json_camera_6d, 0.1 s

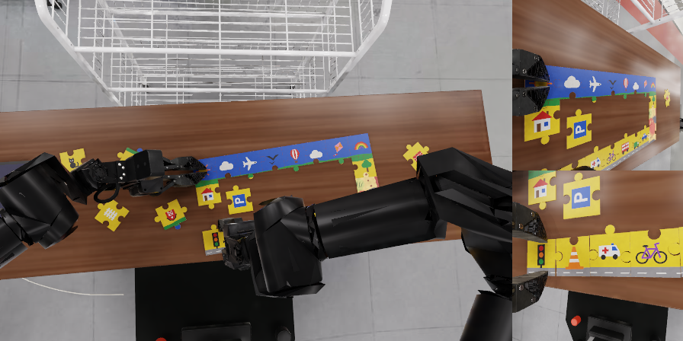R -71 152 848, -33 12 94, 15 99 -7, 38. L -122 1 869, 70 -5 71, 17 98 -10, 6. Camera 929, 9 -12 -99
{"right": {"position": [-0.071, 0.152, 0.848], "rotation": [0.931, -0.114, 0.346, 0.149, 0.986, -0.074], "gripper": 0.038}, "left": {"position": [-0.122, 0.001, 0.869], "rotation": [0.690, -0.188, -0.699, 0.166, 0.981, -0.100], "gripper": 0.006}}

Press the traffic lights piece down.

{"right": {"position": [-0.071, 0.152, 0.852], "rotation": [0.931, -0.114, 0.347, 0.149, 0.986, -0.075], "gripper": 0.028}, "left": {"position": [-0.125, 0.004, 0.874], "rotation": [0.699, -0.197, -0.687, 0.169, 0.980, -0.109], "gripper": 0.005}}
